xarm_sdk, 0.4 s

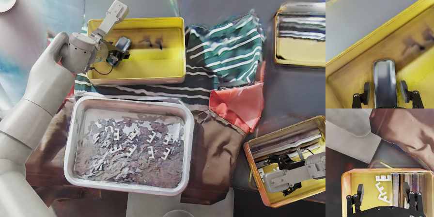R 214 -215 101, -17 37 -91, 91 41 0, 69. L 570 260 31, 43 -21 -88, -44 -90 0, 55. Camera 186 86 1000, 21 2 -98, 8 -100 0
right.set_servo_cartesian([214.0, -215.4, 101.5, -179.8, -23.9, 114.4])
right.set_gripper_position(833)
left.set_servo_cartesian([570.1, 259.9, 30.7, -179.9, -28.6, -26.1])
left.set_gripper_position(658)

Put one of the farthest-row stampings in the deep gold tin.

right.set_servo_cartesian([214.0, -215.4, 101.4, -179.9, -23.8, 114.4])
right.set_gripper_position(842)
left.set_servo_cartesian([570.3, 262.6, 33.5, -179.8, -28.5, -26.0])
left.set_gripper_position(664)
